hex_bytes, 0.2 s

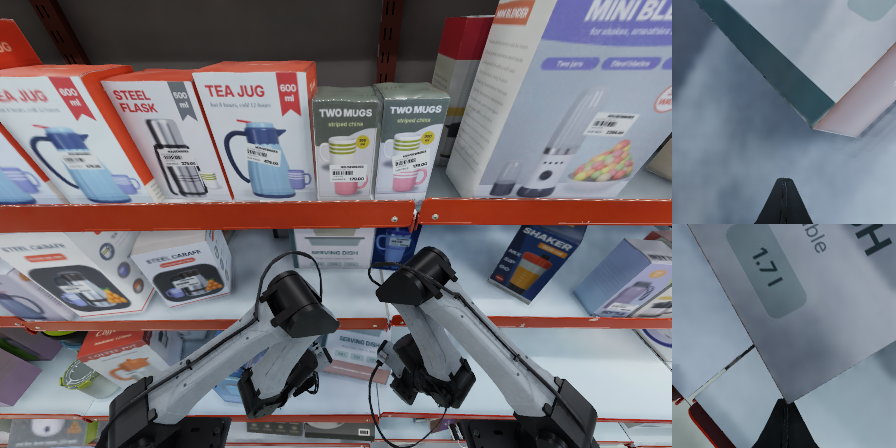R 159 775 261, -29 89 35, 63 -10 77, 0. L -94 769 302, 22 72 65, 54 47 -70, 0. Camera 883, 0 64 77, 100 1 0

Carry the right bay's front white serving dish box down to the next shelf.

8168558347A9850AD7FFF7F77C284B7B482856AFFF
